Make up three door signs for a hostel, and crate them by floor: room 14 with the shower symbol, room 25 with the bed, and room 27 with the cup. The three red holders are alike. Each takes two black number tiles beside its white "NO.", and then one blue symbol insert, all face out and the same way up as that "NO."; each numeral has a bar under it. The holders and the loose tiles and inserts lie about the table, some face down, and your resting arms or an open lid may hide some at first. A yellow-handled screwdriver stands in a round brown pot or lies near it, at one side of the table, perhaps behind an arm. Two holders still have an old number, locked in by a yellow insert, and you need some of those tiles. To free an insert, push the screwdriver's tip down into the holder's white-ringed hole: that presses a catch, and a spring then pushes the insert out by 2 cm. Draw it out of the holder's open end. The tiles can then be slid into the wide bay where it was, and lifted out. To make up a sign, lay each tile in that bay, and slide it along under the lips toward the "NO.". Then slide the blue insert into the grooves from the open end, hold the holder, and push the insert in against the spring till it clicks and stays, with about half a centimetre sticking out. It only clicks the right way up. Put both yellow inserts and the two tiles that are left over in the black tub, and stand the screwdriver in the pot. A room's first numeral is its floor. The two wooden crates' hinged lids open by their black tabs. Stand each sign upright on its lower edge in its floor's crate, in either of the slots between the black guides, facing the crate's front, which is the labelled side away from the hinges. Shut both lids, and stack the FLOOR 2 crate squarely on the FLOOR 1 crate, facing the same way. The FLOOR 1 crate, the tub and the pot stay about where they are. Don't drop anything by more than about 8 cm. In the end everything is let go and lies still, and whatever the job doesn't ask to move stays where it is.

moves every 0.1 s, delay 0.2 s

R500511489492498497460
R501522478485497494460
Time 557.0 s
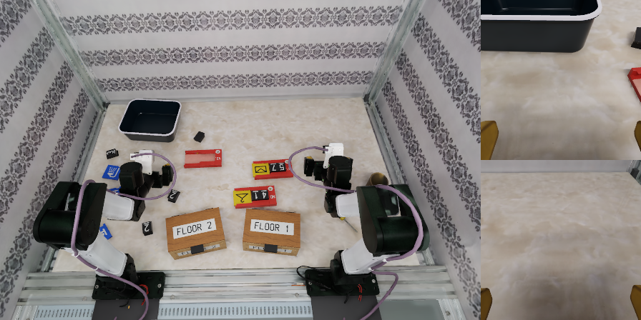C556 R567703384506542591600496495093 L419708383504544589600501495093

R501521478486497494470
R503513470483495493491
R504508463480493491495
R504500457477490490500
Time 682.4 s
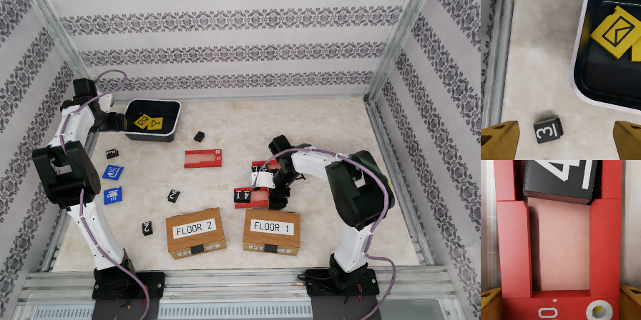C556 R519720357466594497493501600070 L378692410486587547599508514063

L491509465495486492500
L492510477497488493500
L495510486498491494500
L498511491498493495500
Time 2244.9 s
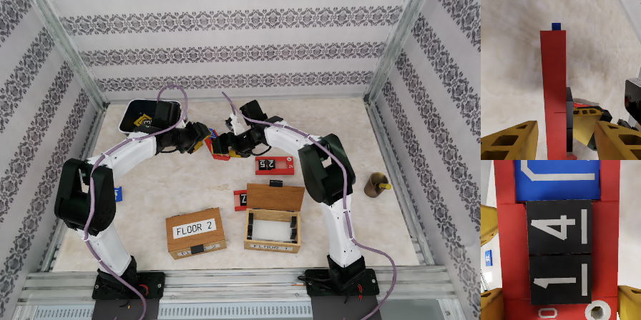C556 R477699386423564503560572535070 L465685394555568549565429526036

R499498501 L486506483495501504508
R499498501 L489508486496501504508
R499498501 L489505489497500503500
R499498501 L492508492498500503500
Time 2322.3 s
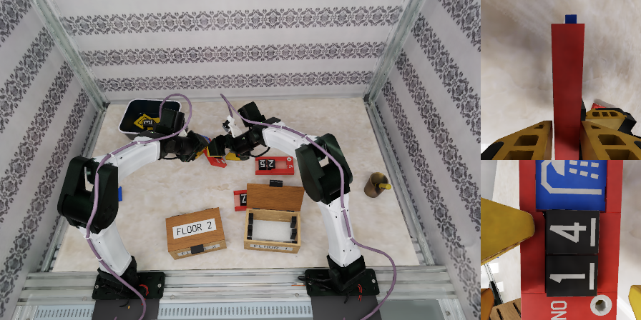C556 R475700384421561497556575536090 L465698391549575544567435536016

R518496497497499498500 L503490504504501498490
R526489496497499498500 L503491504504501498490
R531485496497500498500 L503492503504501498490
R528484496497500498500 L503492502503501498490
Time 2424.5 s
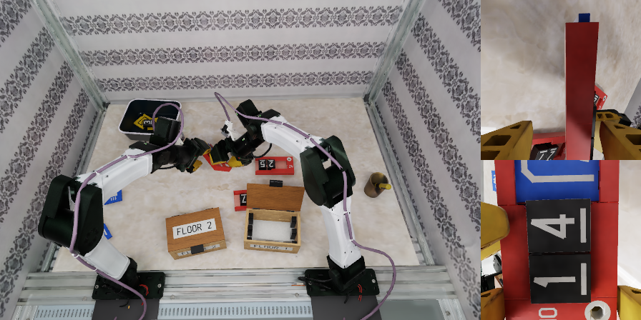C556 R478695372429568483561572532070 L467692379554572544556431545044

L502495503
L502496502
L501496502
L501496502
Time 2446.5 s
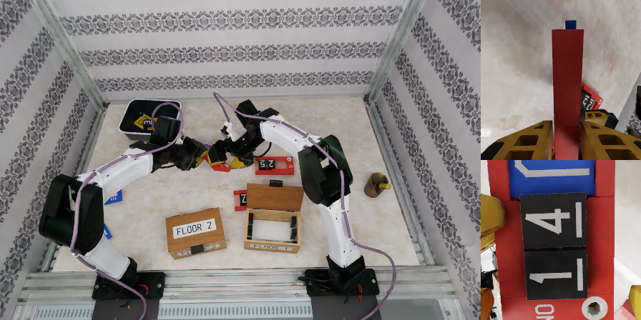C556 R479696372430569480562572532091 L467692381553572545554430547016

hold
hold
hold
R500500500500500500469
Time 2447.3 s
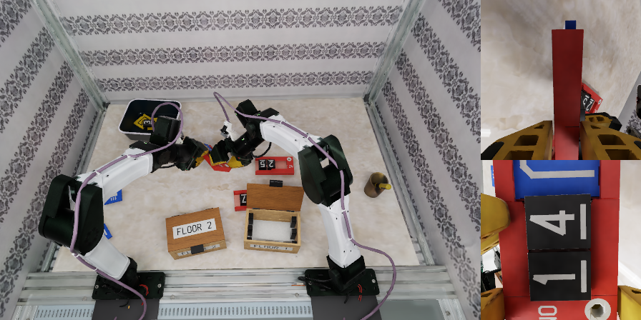C556 R478695372429568480561573532070 L467692381553571545554430547016

R500499500500500500490
R500499500
hold
L500500500500500500522
L500500500500500500522
L500501499500500500515
L499505497
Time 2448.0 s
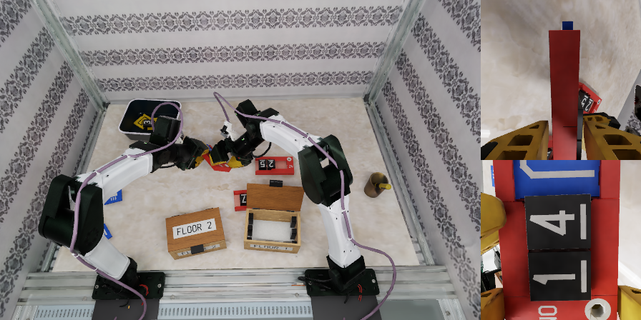C556 R478695372429568480561573532070 L467691381554570546553429546029

L498508496497500502500
L498508496496500502500
L492506489494500503500
L485504482492500504500
L479493476492500503500
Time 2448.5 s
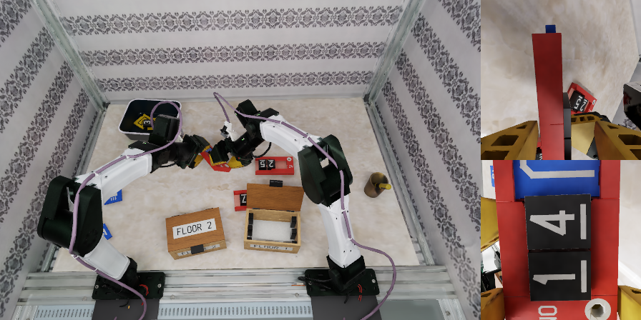C556 R478696372429568480561573531070 L467690381554570547553428545036

L476484474493500503500
L477482475494500502500
L485491480494501502500
L489495488494501502508
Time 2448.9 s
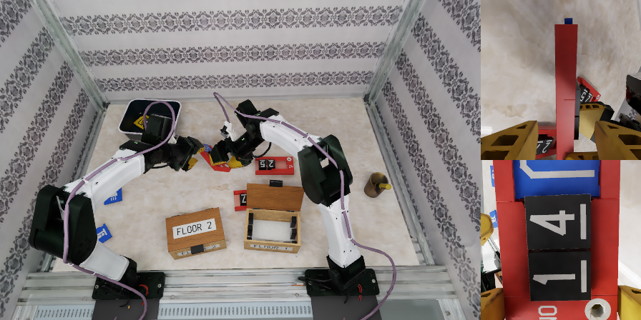C556 R478696372429568480561573531070 L462685377553572545554431548036

L491497494495500502508
L491494499496499501500
L492496499497499501500
L496501498497500501500
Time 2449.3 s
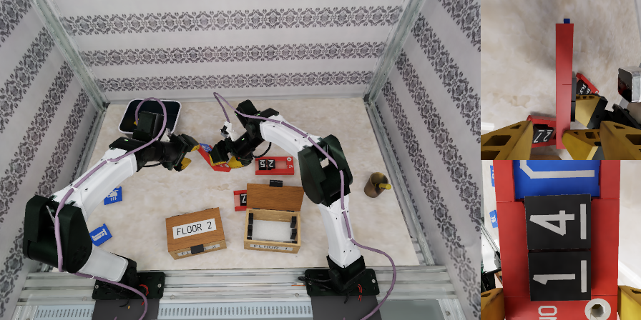C556 R478696372429568480561573531070 L459680375552573545554431549044

L500507498496501501500
L503510499497501501500
L505511500497501501500
L506514501497501501500
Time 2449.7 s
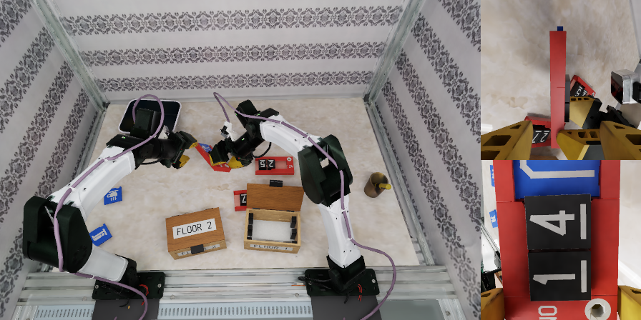C556 R478696372429568480561573531070 L458679376552572546553431549044

L505514502497501501500
L505513502497501501500
L504513501497501501500
L504511501
L504511501
L504511501
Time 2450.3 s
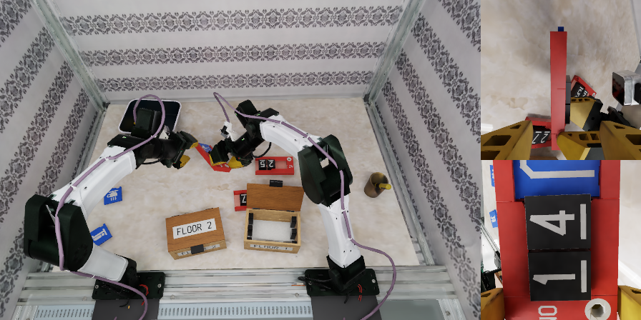C556 R478696372429568480561573531070 L459680376552573545553431549044

L503509501
L501505500
hold
hold
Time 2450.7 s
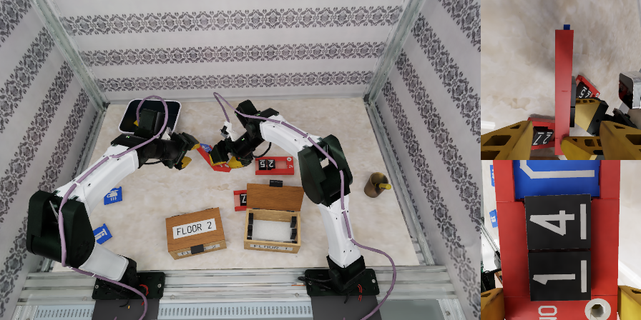C556 R478696372429568480561573531070 L460682376552574543554433550044

hold
L506503506503499498500
L512505512506499497500
L514512511505500497500
L511521507
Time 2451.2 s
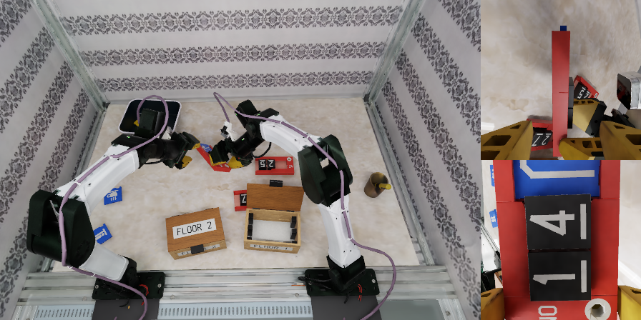C556 R478696372429568480561573532070 L461681378553571546554430547044

L507524503
L505521501
L502516501
L499515501498497501500
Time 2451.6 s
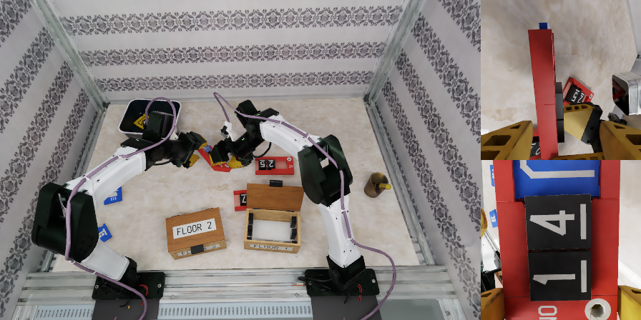C556 R478696372429568480561573532070 L465685380555569546554428544044

L498517500497497501500
L498519499496497502500
L499520498495497502500
L499520498495497502500
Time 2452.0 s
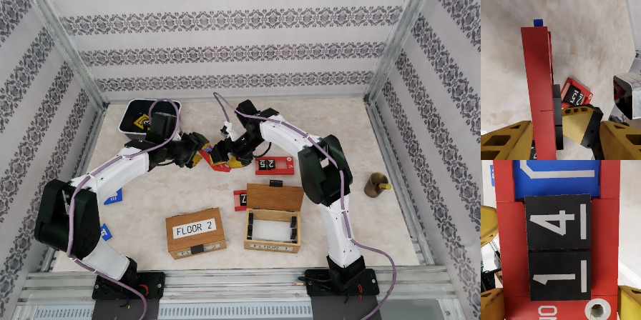C556 R478696372429568480561573532070 L467687381556568546553427543044

L497517498496497502500
L496515498497497502500
R499498500 L496514497497497502500
R499498499 L496514497497497502500
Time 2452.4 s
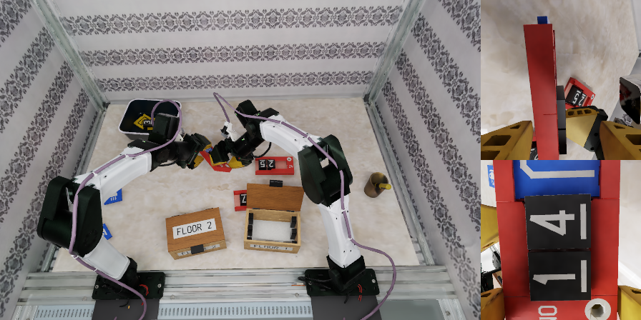C556 R479696372430569480562572532070 L468688381556569545553428544044

R499498499 L496514497497497502500
R499498500 L496514497497497502500
R499498499 L496514497496498502500
R498498499 L496513497496498503500
R497497499 L495512497496498503500
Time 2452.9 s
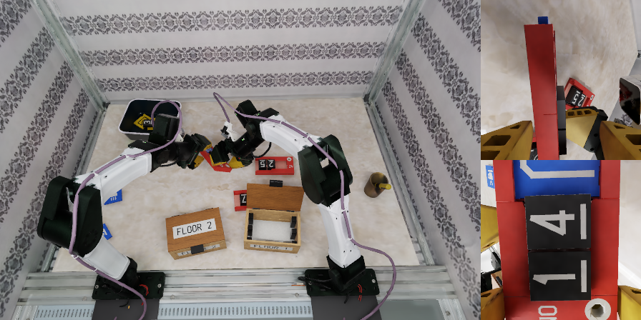C556 R479696372431569480563571531070 L468689381557568546552427544044

R497497499 L495511496497499503500
R499498500 L496506497498499502500
R501501502 L499495499
R501502503 L501490501
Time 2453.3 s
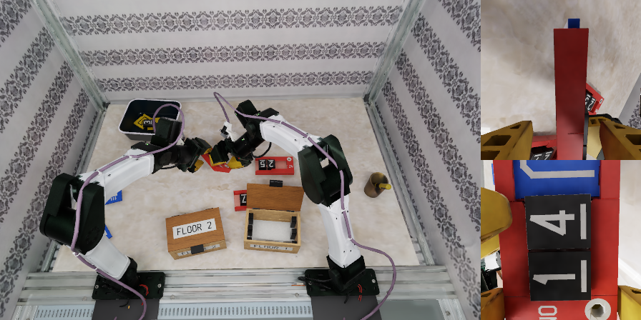C556 R478695371429567478560574531070 L467694380553572544554431548044

R502502502 L501490501
R502502502 L501490501
R502502502 L501490501
R502502502 L501490501
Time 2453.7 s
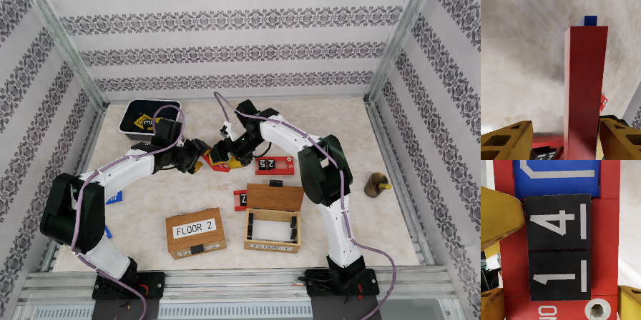C556 R478695371428566479559574531070 L467694380553573544554432549044

R502502502 L502490502
R502502501 L502491502
R502502501 L502492503
R501502501 L501493503
L501495503
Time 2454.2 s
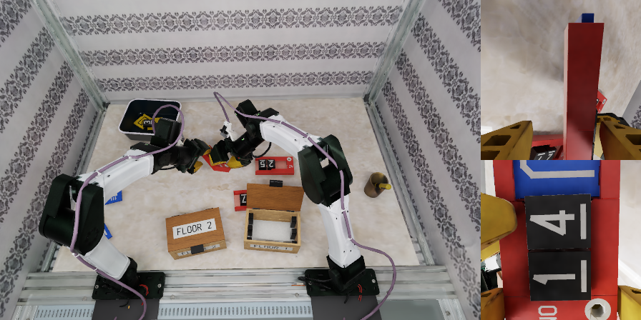C556 R478695372429567479560573532070 L467693379553572544554431548044

L501497502
hold
hold
hold
